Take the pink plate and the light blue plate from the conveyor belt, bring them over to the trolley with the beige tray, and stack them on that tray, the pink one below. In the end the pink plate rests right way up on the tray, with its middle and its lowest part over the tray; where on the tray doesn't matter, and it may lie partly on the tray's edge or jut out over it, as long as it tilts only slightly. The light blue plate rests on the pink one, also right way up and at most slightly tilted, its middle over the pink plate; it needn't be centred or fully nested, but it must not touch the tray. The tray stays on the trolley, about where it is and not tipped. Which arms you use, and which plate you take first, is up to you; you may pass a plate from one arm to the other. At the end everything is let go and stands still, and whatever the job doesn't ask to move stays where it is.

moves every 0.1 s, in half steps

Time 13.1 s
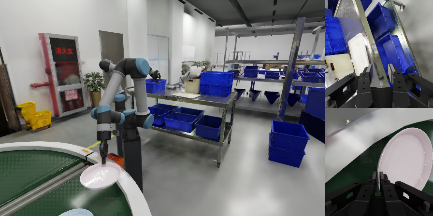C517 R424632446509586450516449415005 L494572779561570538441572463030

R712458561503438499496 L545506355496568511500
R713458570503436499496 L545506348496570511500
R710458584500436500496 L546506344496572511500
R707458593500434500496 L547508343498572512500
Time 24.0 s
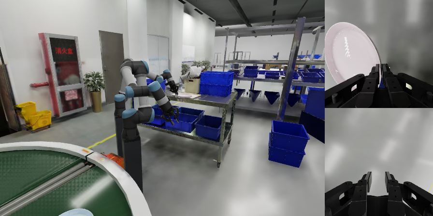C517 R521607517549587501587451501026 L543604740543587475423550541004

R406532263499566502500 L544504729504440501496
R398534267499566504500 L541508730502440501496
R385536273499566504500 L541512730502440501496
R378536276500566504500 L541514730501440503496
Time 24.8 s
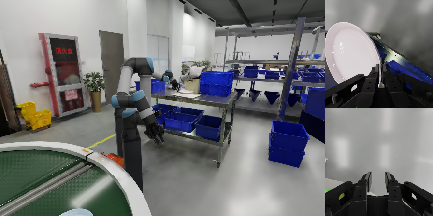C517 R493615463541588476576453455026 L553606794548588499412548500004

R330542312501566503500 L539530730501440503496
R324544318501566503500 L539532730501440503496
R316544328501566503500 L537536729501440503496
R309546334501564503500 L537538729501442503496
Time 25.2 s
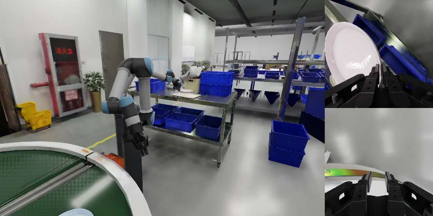C517 R473620441532589466561454436026 L558609821546588511414547479004

R301546346501564503500 L537540729501442503496
R294546352501564503500 L537542729500442504496
R288548365501566503500 L539544719500444504496
R282548373501566503500 L542546709500448504496
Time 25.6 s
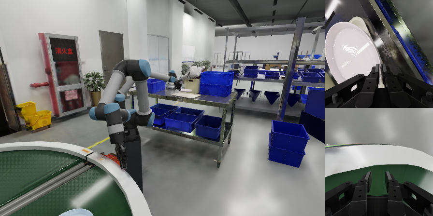C517 R449626423521589460542454422026 L563613847541589522421546459004

R278550385501566503500 L543544680501458503496
R275552394501564503500 L544542653501466503496
R293564409502558501500 L538536612500476500496
R312576420502552501500 L532532580500484500496
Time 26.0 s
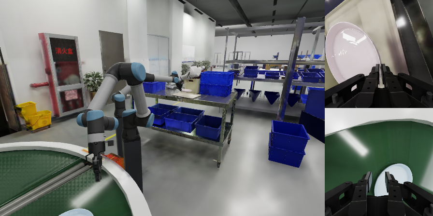C517 R426631411511589456523455414026 L568617865537589528427546449004

R352584439502542501500 L520524550500492500496
R388592452502532501500 L512518530
R426582469500520500500 L506514517
R456572480499512502500 L502512511
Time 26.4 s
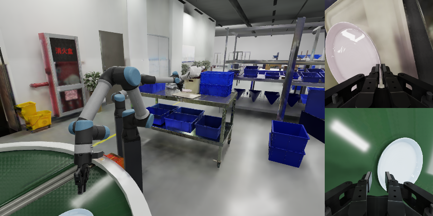C517 R409642403503590456508455411026 L571619870536589529429546446004

R474550488499506502500 L499510508
R485532494 L500510506
R491518497 L498508506
R494510500 L499506504
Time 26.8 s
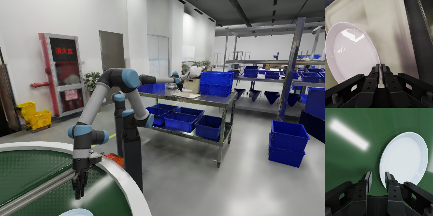C517 R407647402502589455506455411026 L571620871536589529429546446004

R496506500
R496504500
hold
hold
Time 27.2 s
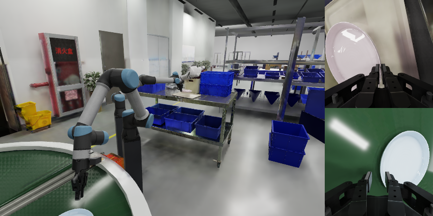C517 R406647402502589455506455411026 L571620871535589529429546446004

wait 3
R504502495 L503504499
R505506491501502498500 L503510497502498501496
R506518483 L506524496504496500496
R508530477 L507540494504496500496
R510542472501502498500 L507556494505496498496
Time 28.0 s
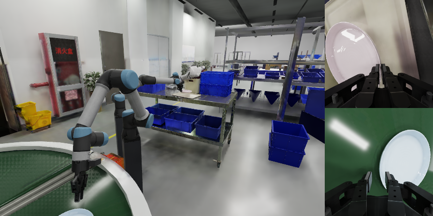C517 R407649400502590456505455411026 L571623871535589530430546446004

R510550467 L507568492505496498496
R509548469 L507570494
R508544473 L505568493
R507534481 L504558495
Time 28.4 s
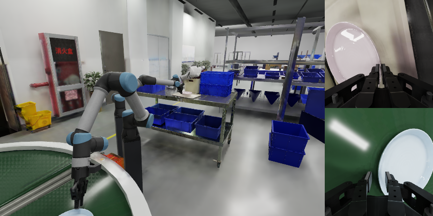C517 R407655397502590456504456410026 L572630871536588533431548446004

R506524485 L501546496
R505516491 L501534496
R505510493 L501526496
R503506497500502500474 L501518496
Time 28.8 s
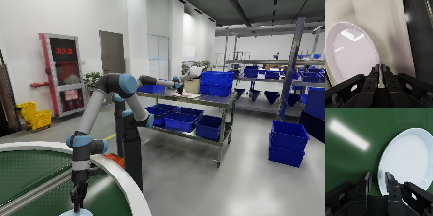C517 R407657396502590456504456410026 L572634871536587533431549446004

R505502498500502500474 L501514496
R504502500500502500474 L501510496
R504500500 L501508496
R503500499500500500489 L501506498
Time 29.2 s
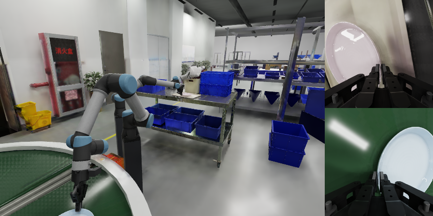C517 R407657395501590455503455411005 L572635871536587533431548446004

R504502500 L501504498
R504502500
R504502501
hold
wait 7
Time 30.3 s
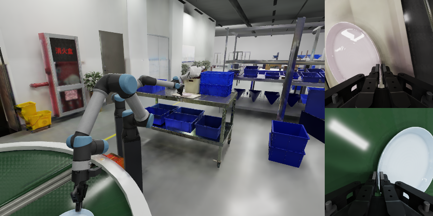C517 R408657395501590456503455411005 L572635870536588533431548446004

R502498501 L500500500500500500514
R502496501 L500498500500500500506
R502478501 L500498500500500500517
R502462501498500499496 L500496500500500500517
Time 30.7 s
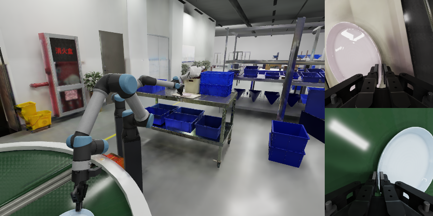C517 R408657395502590456503456410005 L572635870536588533431548446011

R500434500494500500496 L497490497500500500517
R499410497492500499496 L493484495500500500512
R499398497489500500496 L489468490500500500512
R496392499489502500496 L483452483502500501507
